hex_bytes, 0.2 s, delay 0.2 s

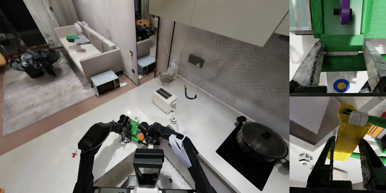R 45 821 357, 3 97 22, -98 -1 19, 30. L -140 885 460, 15 93 34, 91 1 -42, 54. Camera 966, 0 72 70, 100 0 0

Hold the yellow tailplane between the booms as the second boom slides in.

800800800800800800D577F780C7FD7F77FC809598
